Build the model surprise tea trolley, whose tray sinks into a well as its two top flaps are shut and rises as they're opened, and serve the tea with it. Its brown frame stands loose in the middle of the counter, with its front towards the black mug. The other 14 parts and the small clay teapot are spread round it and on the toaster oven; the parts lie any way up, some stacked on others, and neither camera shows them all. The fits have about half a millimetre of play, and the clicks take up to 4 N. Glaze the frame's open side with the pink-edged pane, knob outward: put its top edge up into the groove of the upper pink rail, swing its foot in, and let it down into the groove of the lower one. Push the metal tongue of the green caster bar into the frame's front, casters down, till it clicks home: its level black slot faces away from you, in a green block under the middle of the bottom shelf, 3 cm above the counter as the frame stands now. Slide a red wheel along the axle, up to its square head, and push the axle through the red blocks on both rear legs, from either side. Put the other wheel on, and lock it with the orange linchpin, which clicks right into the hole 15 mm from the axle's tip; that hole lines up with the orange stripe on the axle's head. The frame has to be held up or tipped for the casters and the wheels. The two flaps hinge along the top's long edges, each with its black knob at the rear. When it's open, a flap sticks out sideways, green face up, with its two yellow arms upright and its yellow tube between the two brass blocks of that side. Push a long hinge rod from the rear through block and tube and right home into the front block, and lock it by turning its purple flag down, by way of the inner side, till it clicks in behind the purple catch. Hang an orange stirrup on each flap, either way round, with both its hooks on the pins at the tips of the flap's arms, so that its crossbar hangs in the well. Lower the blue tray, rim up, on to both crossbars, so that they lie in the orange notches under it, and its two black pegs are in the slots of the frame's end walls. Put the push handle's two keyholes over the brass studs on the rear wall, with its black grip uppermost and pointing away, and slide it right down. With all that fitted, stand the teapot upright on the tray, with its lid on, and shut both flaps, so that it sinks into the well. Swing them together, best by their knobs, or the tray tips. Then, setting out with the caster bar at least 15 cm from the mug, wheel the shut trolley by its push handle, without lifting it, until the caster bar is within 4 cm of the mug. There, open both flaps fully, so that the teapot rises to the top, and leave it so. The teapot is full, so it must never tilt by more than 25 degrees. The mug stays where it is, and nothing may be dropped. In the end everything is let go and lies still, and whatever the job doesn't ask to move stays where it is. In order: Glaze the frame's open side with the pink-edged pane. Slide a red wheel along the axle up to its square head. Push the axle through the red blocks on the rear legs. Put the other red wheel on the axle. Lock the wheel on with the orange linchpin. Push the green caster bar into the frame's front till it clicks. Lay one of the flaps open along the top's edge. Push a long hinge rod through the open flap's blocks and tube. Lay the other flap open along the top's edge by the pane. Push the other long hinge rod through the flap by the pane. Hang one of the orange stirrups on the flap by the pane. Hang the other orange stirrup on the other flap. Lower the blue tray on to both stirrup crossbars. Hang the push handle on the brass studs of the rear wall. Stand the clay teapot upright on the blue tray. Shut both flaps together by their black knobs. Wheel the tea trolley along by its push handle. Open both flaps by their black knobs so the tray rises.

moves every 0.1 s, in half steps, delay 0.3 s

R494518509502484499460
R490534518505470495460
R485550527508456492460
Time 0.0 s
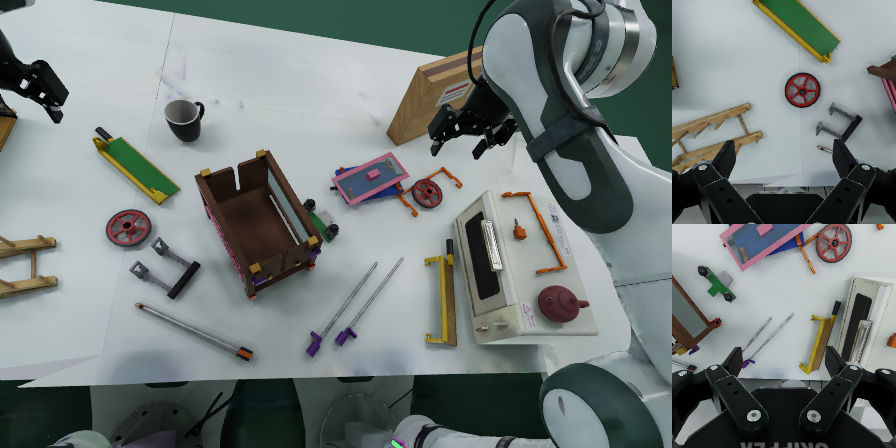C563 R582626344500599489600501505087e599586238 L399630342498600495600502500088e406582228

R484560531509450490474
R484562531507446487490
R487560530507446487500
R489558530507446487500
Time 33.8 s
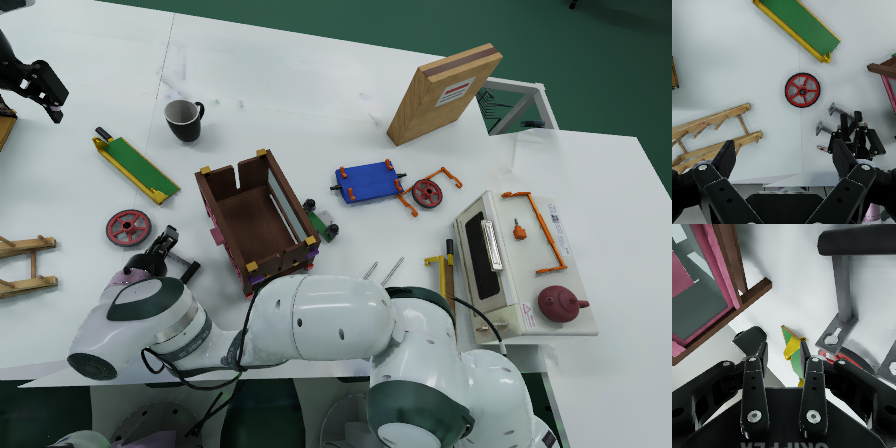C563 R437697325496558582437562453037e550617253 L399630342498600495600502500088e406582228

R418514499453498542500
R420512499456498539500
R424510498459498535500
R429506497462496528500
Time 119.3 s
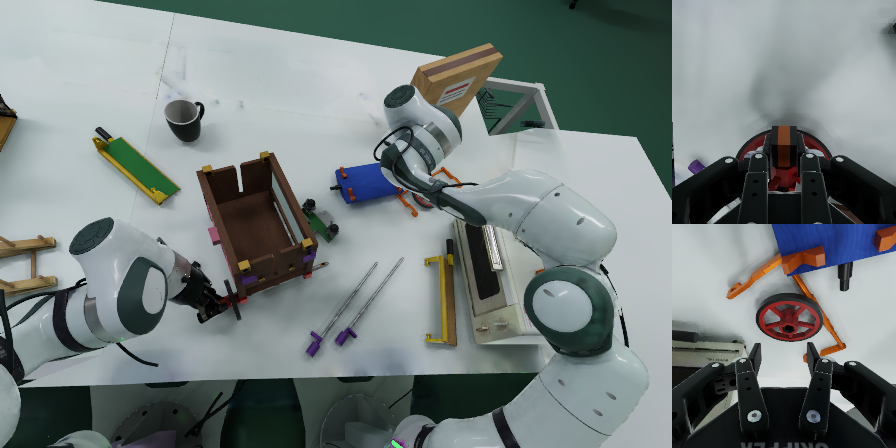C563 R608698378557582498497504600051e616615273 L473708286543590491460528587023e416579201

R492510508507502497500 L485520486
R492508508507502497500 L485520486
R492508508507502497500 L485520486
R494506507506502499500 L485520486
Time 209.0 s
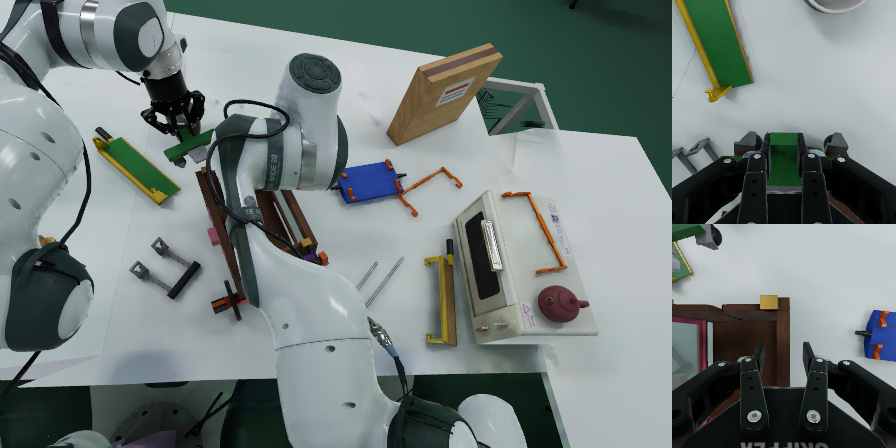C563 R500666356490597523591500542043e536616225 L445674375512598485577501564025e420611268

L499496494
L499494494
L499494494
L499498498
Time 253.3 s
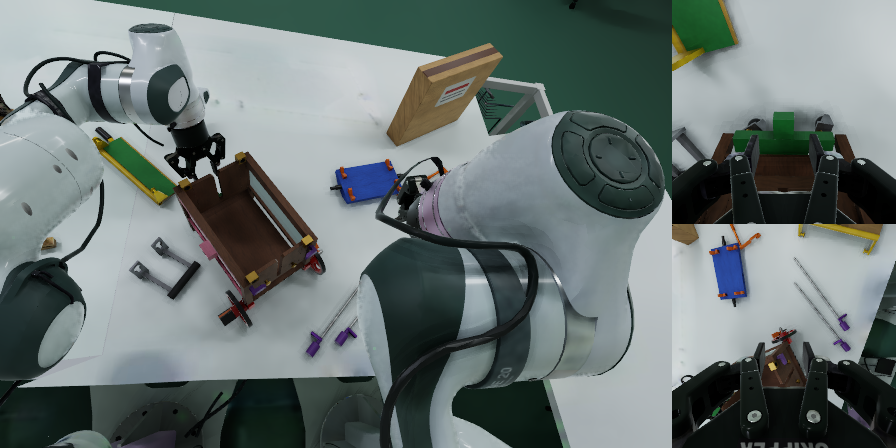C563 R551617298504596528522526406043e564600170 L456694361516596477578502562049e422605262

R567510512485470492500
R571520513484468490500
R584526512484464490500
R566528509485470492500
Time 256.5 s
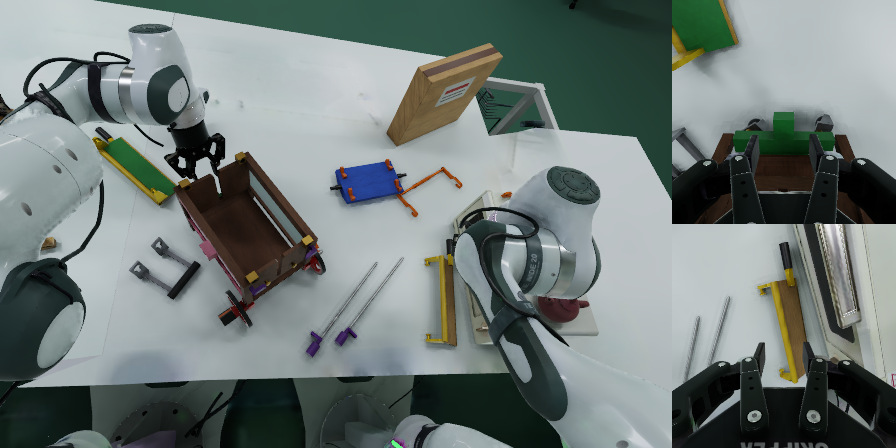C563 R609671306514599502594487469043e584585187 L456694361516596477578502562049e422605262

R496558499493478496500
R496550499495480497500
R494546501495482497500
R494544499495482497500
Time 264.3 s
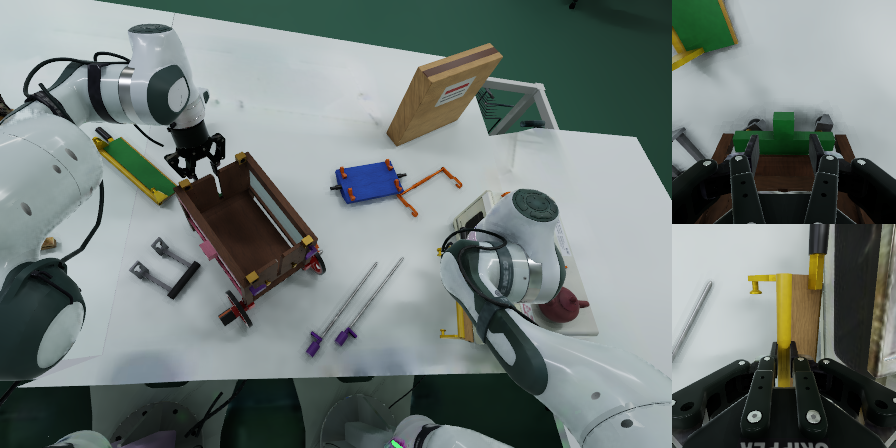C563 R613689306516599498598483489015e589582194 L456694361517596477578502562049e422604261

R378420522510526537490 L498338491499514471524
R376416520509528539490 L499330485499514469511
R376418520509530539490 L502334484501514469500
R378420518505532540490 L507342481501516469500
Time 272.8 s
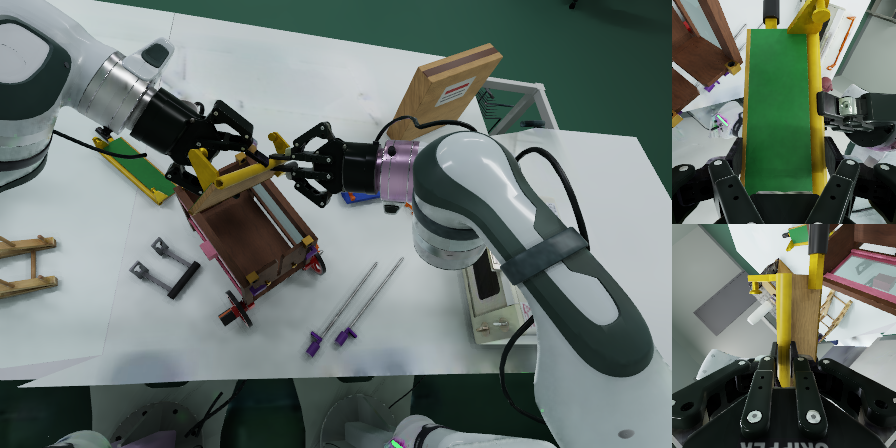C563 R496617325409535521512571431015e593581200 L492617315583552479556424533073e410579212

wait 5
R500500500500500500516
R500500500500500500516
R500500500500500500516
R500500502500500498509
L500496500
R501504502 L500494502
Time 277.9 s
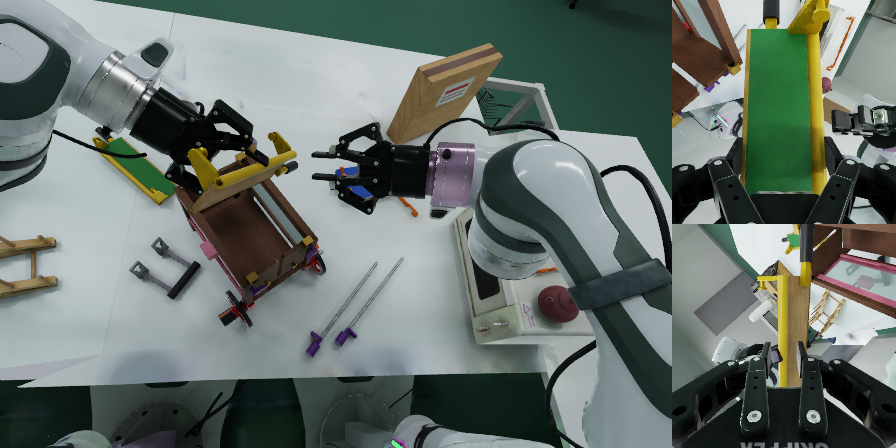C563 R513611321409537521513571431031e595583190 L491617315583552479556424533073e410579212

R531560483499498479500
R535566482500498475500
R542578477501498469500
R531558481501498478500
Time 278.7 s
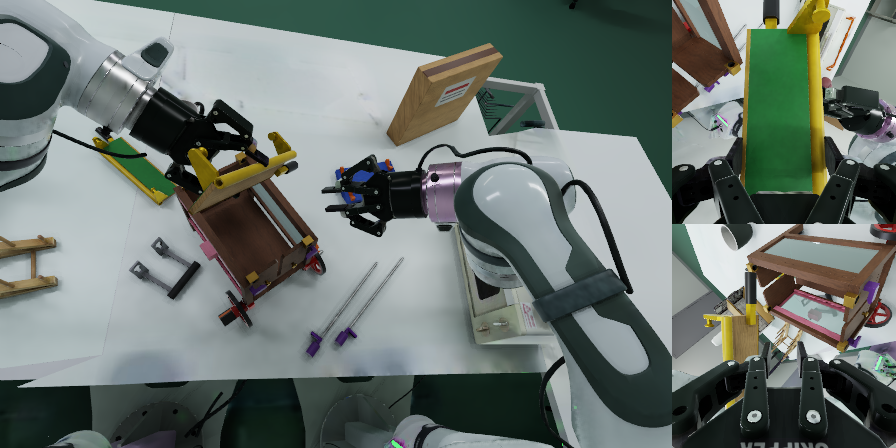C563 R521632317420558517532565431031e595583189 L491617315583552479556424533073e410579212

R529562482500498475500
R533568481500498473500
R540580479500498467500
R542586479498496465500
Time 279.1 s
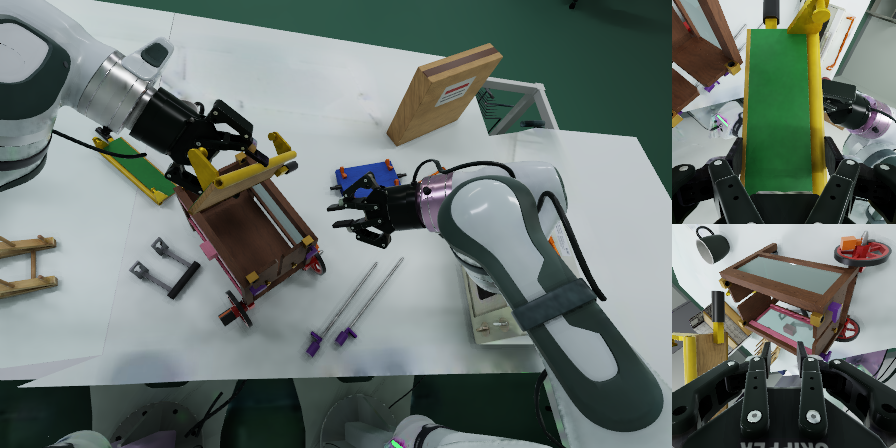C563 R526642314428568514542559431031e594583188 L491617315583552479556424533073e410579212

R542588479501496463500
R541588483500496465500
R543588483500498465500
R543588485500496465500
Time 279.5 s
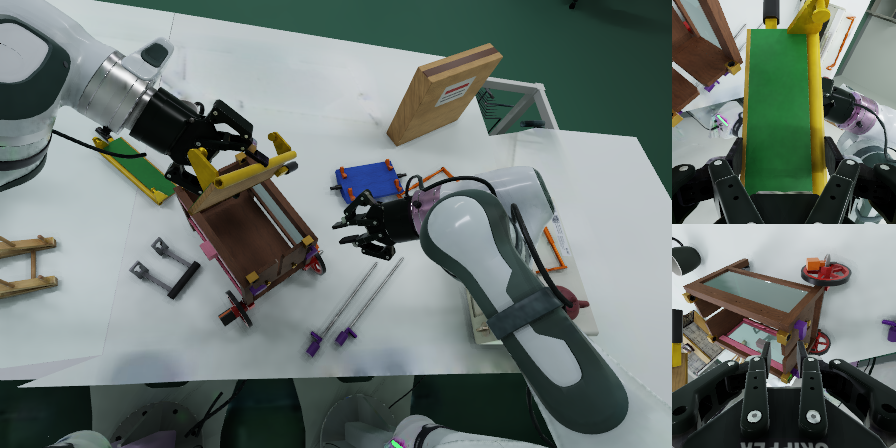C563 R532655310440579510554549432031e592583187 L491617315583552479556424533073e410579212

R543588485501496463500
R542590487501496463500
R542590489500494465500
R542592489500494465500
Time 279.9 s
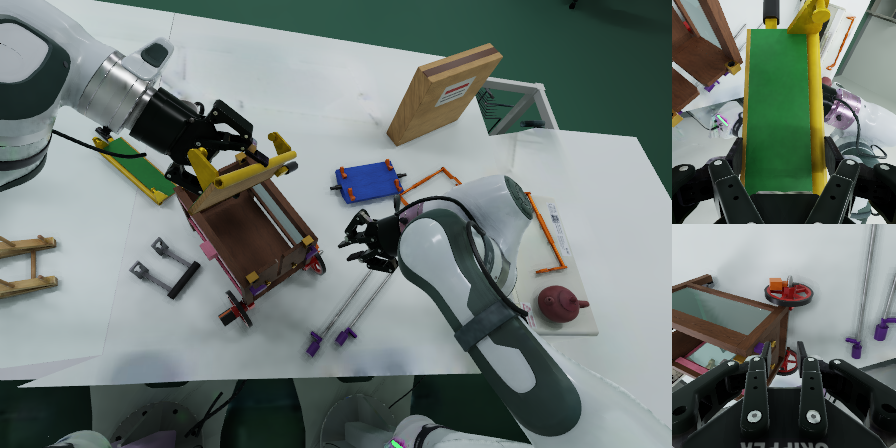C563 R537667307452588506563539433031e591584187 L491617315583552479556424533073e410579212

R530566497500496475500
R527566498499496477500
R530570497498494475500
R534578496498494473500
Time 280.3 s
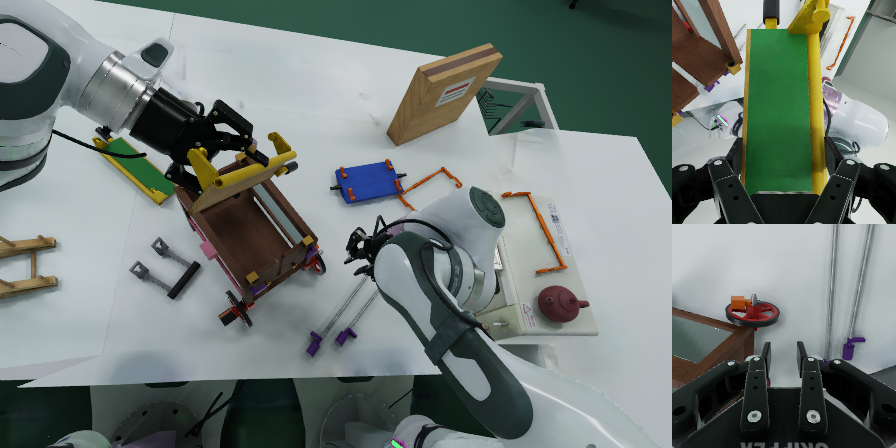C563 R544680303468595504571526434031e588584188 L491617315583552479556424533073e410579212

R525564498499496477500
R521558499498496481500
R518548500500496484500
R518544502500496484500
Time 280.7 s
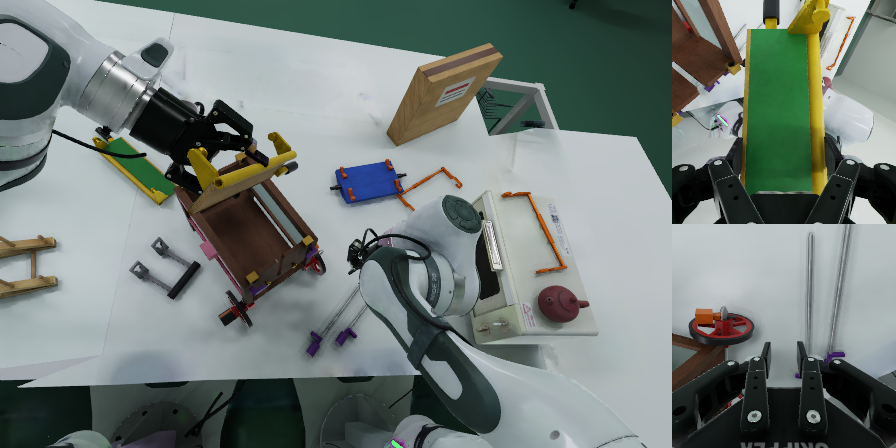C563 R549691301482598500576514436031e587583191 L491617315583552479556424533073e410579212

R514540503501496486500
R511534505501496488500
R507530504502498492500
R507526506502498492500
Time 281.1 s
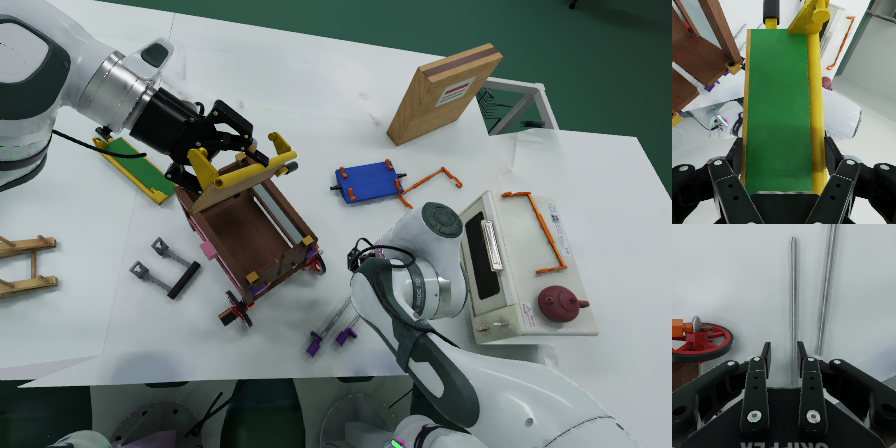C563 R552697299489599498577507437031e586583194 L491617315583552479556424533073e410579212

R507524506501498494500
R507522506502498492500
R505522505501498494500
R503518507
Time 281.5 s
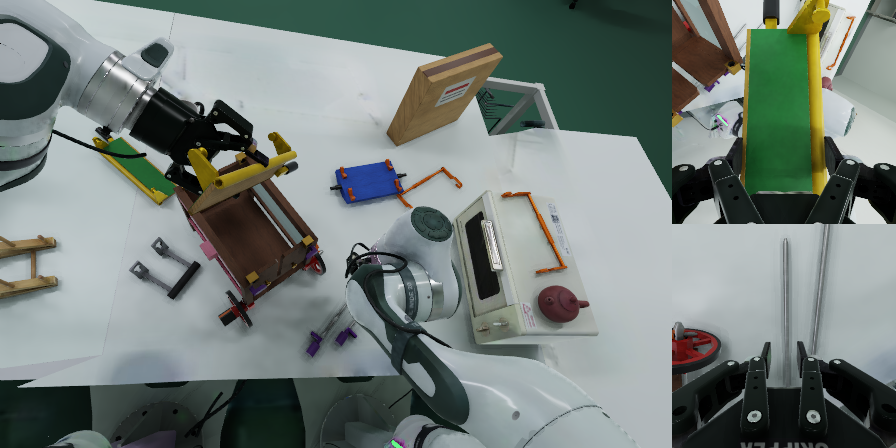C563 R554700298494600498578503438031e586583196 L491617315583552479556424533073e410579212

R500512508
R498508510
R498506510
R498506510
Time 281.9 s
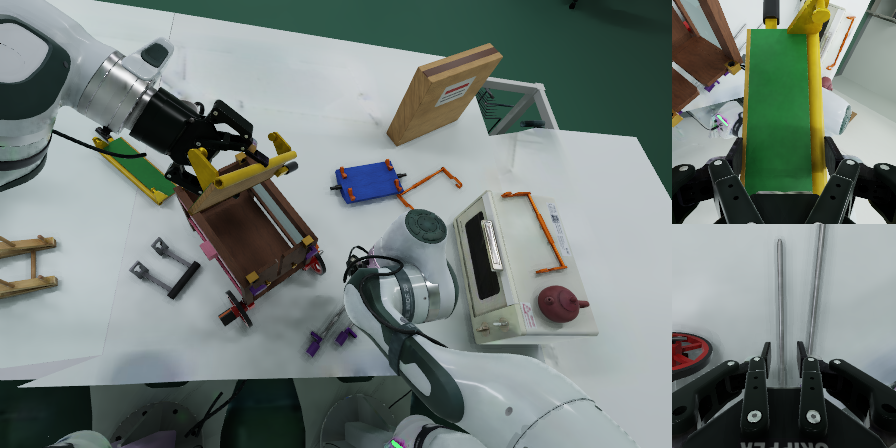C563 R555703298497600497579501438031e585583197 L491617315583552479556424533073e410579212

R498506510
R498504508
R497502505
R497500503
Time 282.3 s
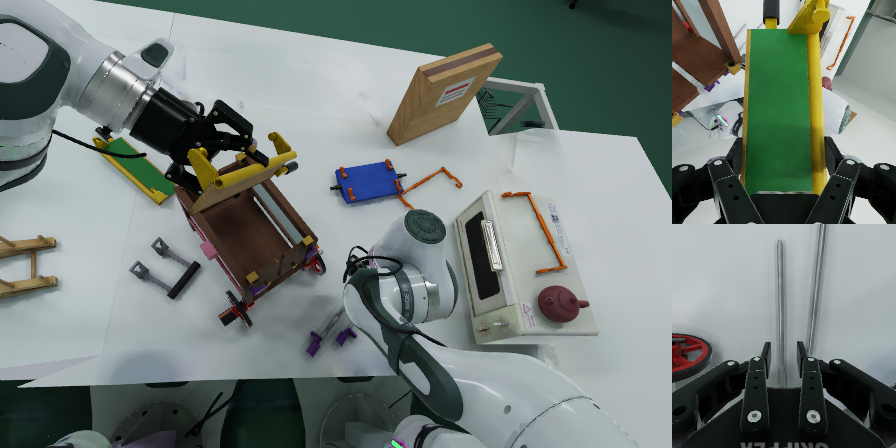C563 R555703298497600498579501438031e585583197 L491617315583552479556424533073e410579212

hold
hold
hold
R498522501
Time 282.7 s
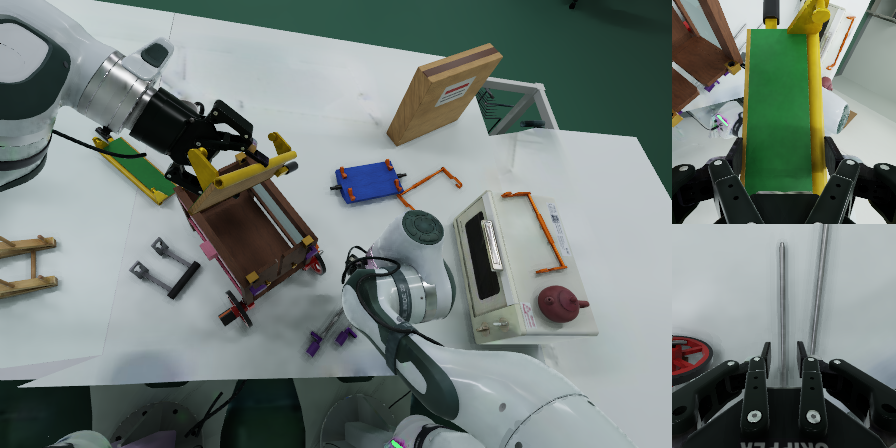C563 R555704299497600498579501439031e584583198 L491617315583552479556424533073e410579212

R498542501
R498556500
R501560496
R501544496
R501536496
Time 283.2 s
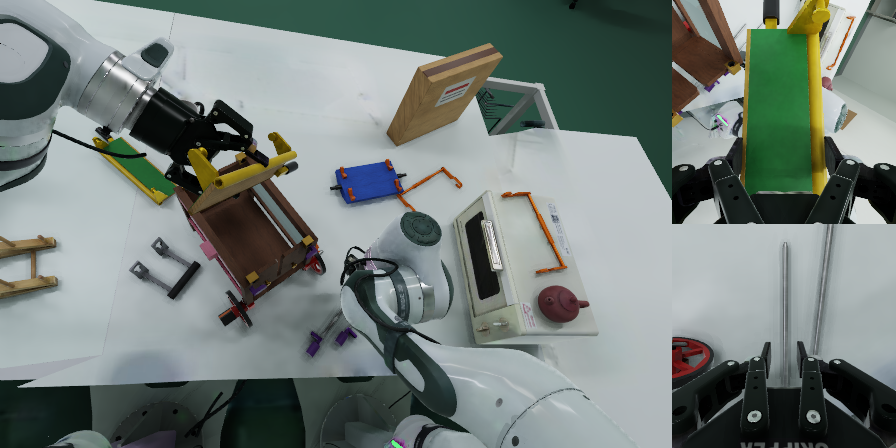C563 R554706300497600499579502439031e585582200 L491617315583552479556424533073e410579212

R503530497
R503528497
R503526495
R503524495
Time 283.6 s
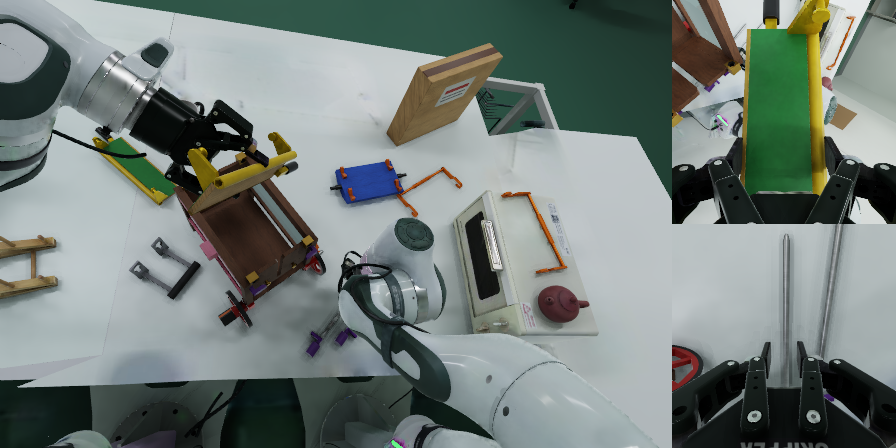C563 R554713300496600498579502439031e586582206 L491617315583552479556424533073e410579212

R503524495
R505524495
R505520495
R505514495
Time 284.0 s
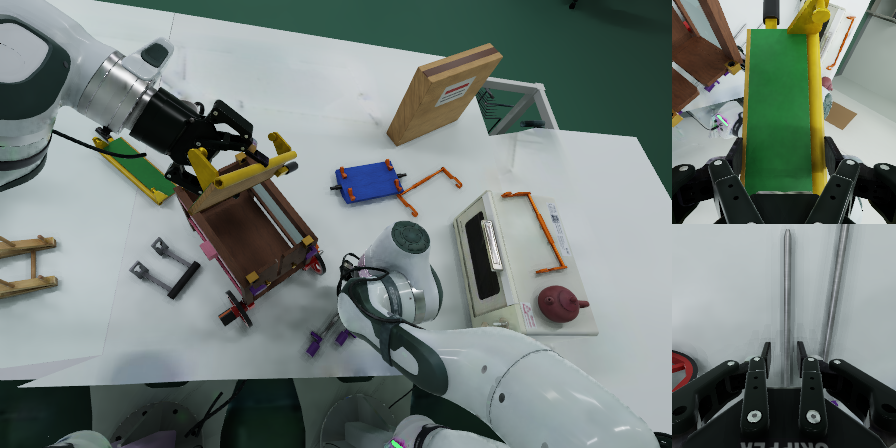C563 R553716300496600498579502439031e586582209 L491617315583552479556424533073e410579212

R505508495
R505506495
R505504495
R505504495
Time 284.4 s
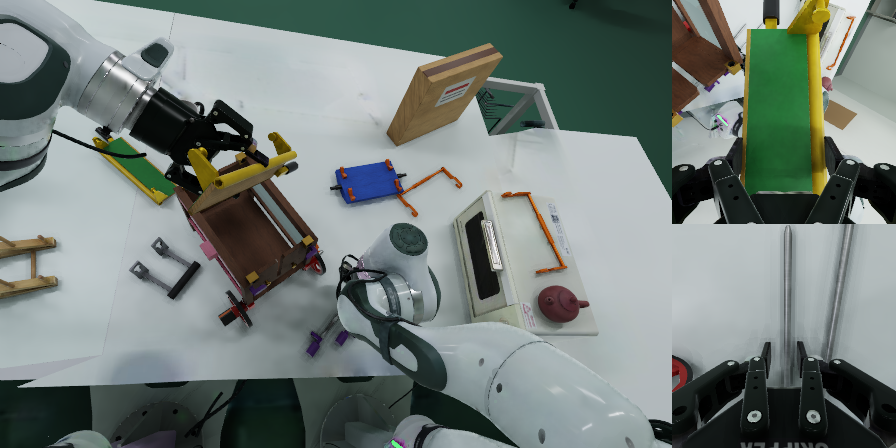C563 R553718299496600498579502439031e587582211 L491617315583552479556424533073e410579212

R505502497
hold
hold
hold
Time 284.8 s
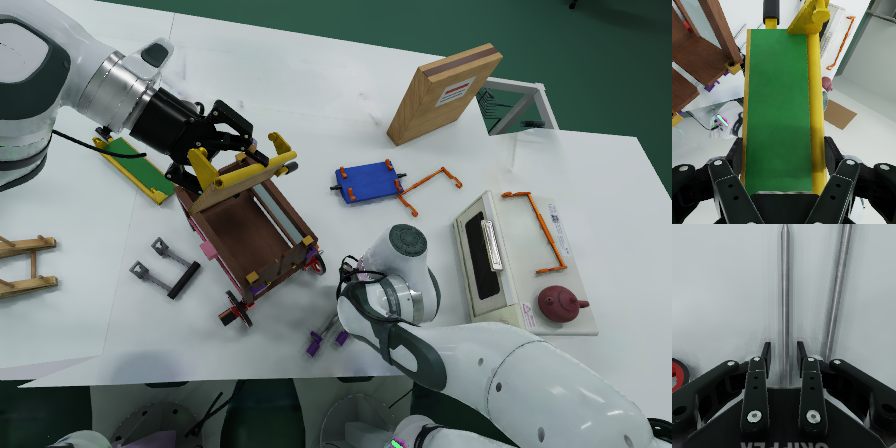C563 R554719299497600498579501439031e587582212 L491617315583552479556424533073e410579212

R502500500500500498469
R502500500500500498469
R500500498500500498470
R499500498500500500486
R499500498500500500493
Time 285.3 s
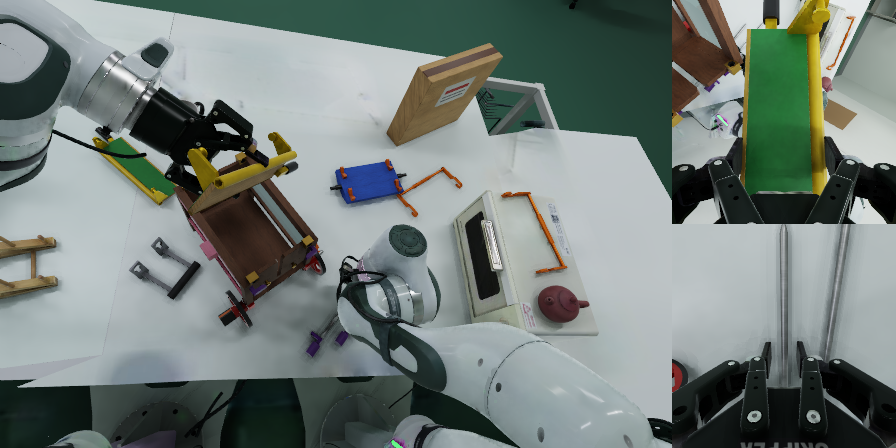C563 R554718299497600498579501439014e587582211 L491617315583552479556424533073e410579212

R499500498500500500493
R499500498500500500493
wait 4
R500460498
R500420500
R500382500
R498352501
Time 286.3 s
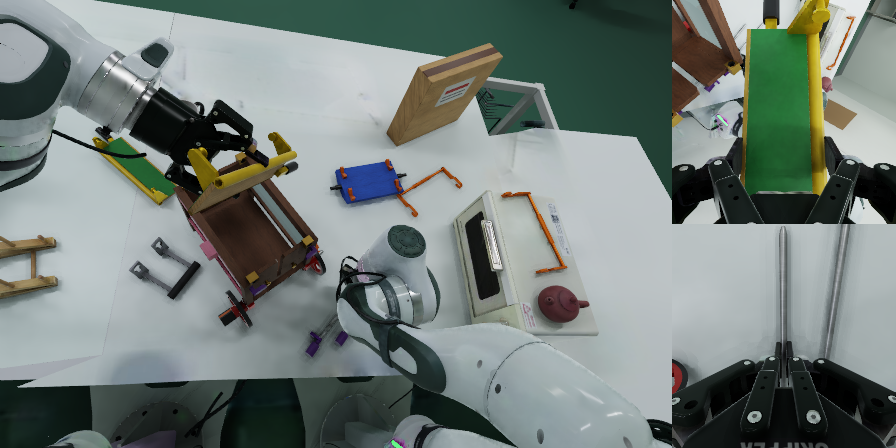C563 R554718299498600498579501439007e586582209 L491617315583552479556424533073e410579212

R496380501
R495418497499494504493
R493456494499494506493
R493478494496494507493
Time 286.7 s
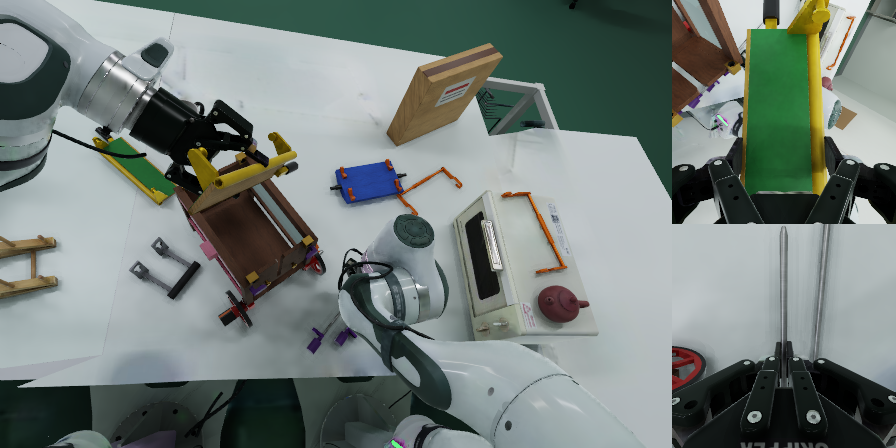C563 R555706299500600498577499437007e584582201 L491617315583552479556424533073e410579212

R492486498494494509493
R493488496494494509493
R492488500496494507493
R491490502497496505493
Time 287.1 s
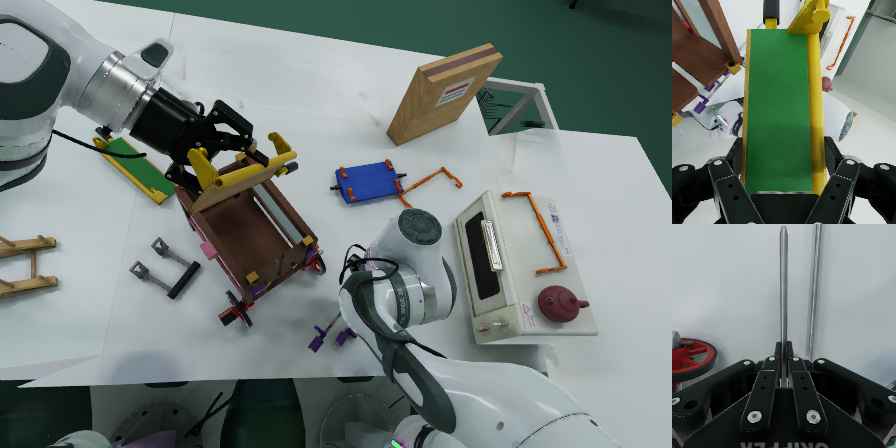C563 R555700299500600500578500437007e583583194 L491617315583552479556424533073e410579212

R491492502
R494496501
hold
hold
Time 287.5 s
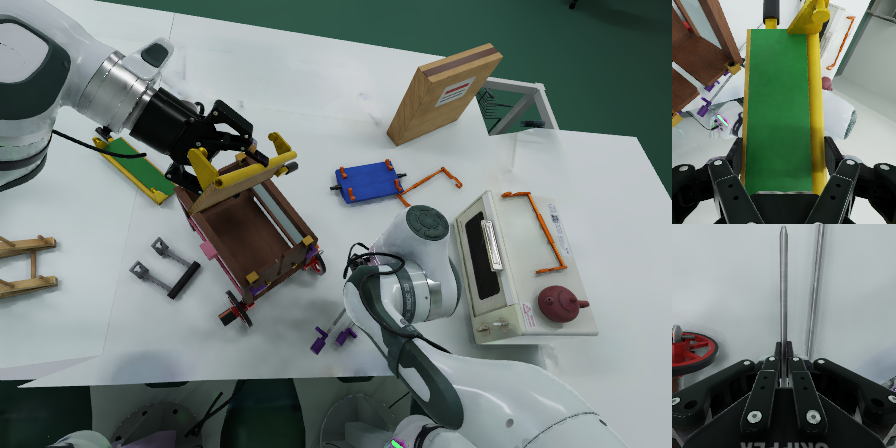C563 R555699299498600498579501439007e584583194 L491617315583552479556424533073e410579212

R500504500
hold
hold
hold
hold
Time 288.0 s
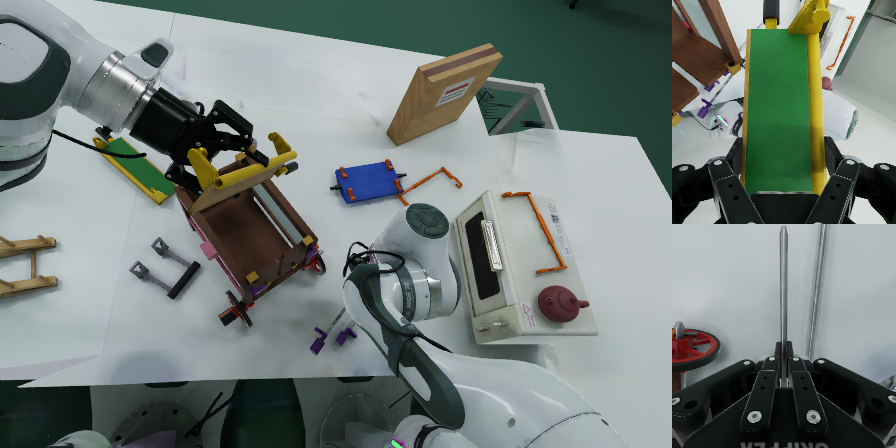C563 R554698299497600497579501439007e584583195 L491617315583552479556424533073e410579212

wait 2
R497486495505486497493 L503506505513510499490
R493472488505472495493 L506514510525520500490
R488460481508458492493 L509518514535528498490
R491450475509452488493 L512522519540534497490
R496446472510450486493 L513524524542536496490
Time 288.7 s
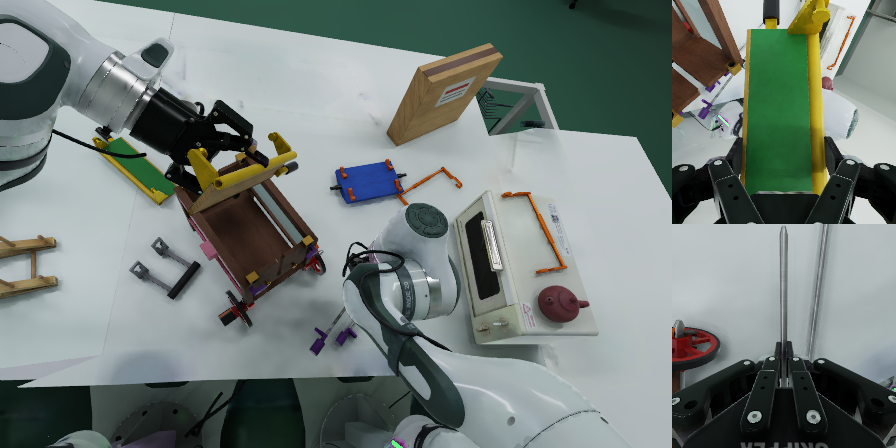C563 R553698299497600498582501443007e584583194 L491618315582553479557423529073e410579213

R501444471510450484493 L515526524542538496490
R503444472510450484493 L515524524542540496490
R503446472508448483493 L515524522542540496490
R503446472508448483493 L515522522542540496490
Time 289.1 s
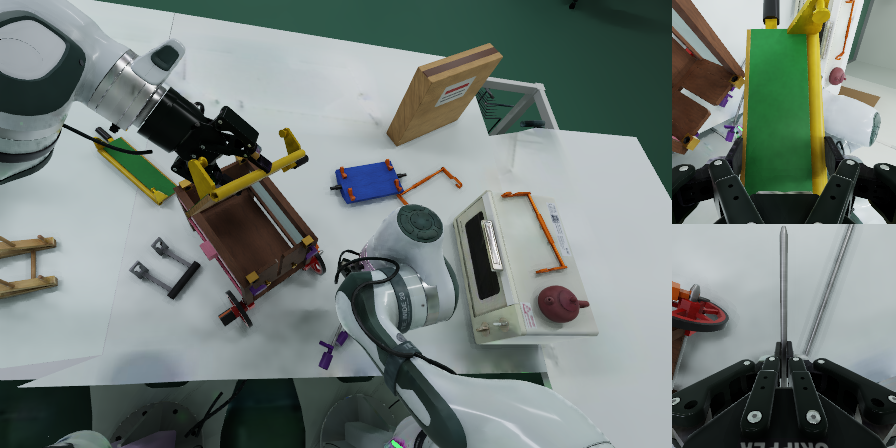C563 R549692295500600500593500464007e585584188 L492621317579557477559419505073e411580216

R502446474506448483493 L515522522541542493490
R502448474506450483493 L515522522541542493490
R502448476507450481493 L516522520539544493490
R502448476507450481493 L516522520539544493490
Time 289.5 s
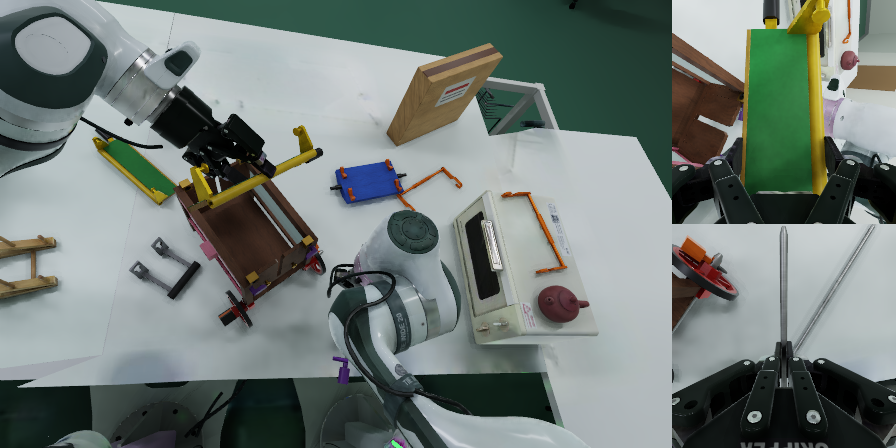C563 R547684291504600504599496489007e587586181 L494624320575561475557421478073e412581221

R502448476505450481493 L516520518537544492490
R502446476505450481493 L514520518537546492490
R503446478503450480493 L514520518537546492490
R503446478503450480493 L512520517535546492490
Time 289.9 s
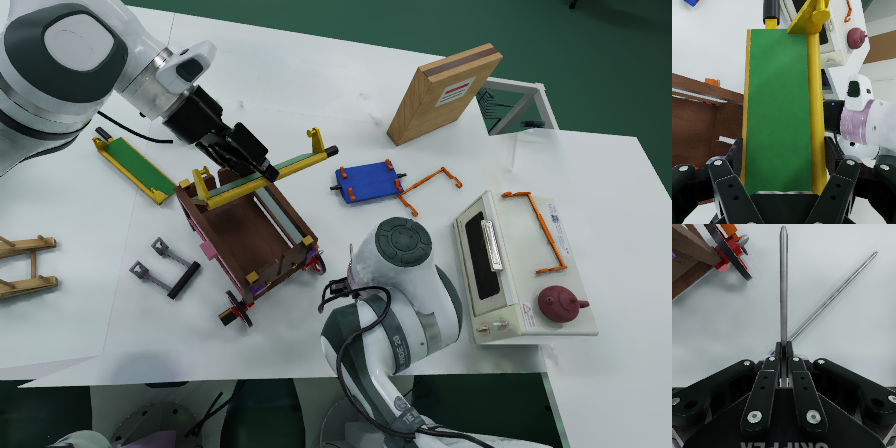C563 R545678288509599507599490511007e588588177 L495627322572564473550425456073e413582225

R501446480503450480493 L514520518535546492490
R501448480503450480493 L515522516533548491490
R499448479503450480493 L515522516533548491490
R490470498502458482493 L515520516533548491490
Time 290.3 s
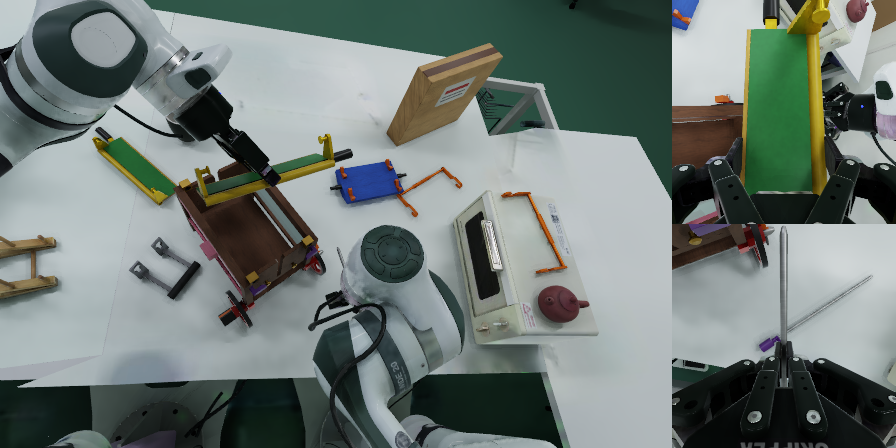C563 R543670284514598510591483538007e591589173 L497631325567568471535436432073e414584231

R481492518502466484493 L514520518531548491490
R486504523501478488493 L513520515531550489490
R491508522500488490493 L513520515531550489490
R495506519502492492493 L513520515529550488490
